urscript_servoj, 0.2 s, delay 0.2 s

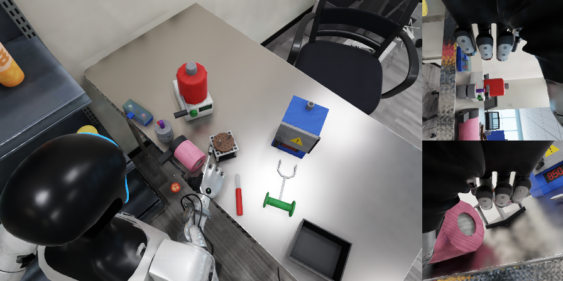R joints -1 -11 34 -11 -48 26 -31, 275 -70 31, 57 67 -47, -82 47 -33, 89, tips -6 -46 137, -10 -167 128, 15 -88 86, 26 -92 78, 38 -100 70. L joints 45 21 29 -34 -39 -21 -24, 154 188 160, 33 -92 23, 94 31 -12, 91, tips -9 48 127, -13 171 121, 11 95 81, 26 99 78, 41 102 69. Camera 1 -184 781, 43 13 -89, 28 -96 0
servoj([-0.0126, -0.1860, 0.5933, -0.1913, -0.8459, 0.4594, -0.5435]) # right
rq_move(0) # right
set_thumb([-0.006, -0.046, 0.137]) # right
set_index([-0.010, -0.167, 0.128]) # right
set_middle([0.015, -0.088, 0.086]) # right
set_ring([0.026, -0.092, 0.078]) # right
set_little([0.038, -0.100, 0.070]) # right
servoj([0.7862, 0.3726, 0.5042, -0.5884, -0.6812, -0.3727, -0.4262]) # left
rq_move(0) # left
set_thumb([-0.009, 0.048, 0.127]) # left
set_index([-0.013, 0.171, 0.121]) # left
set_middle([0.011, 0.095, 0.081]) # left
set_ring([0.026, 0.099, 0.078]) # left
set_little([0.041, 0.102, 0.069]) # left

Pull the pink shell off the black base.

servoj([-0.0607, -0.1486, 0.6005, -0.1123, -0.8467, 0.4603, -0.5620]) # right
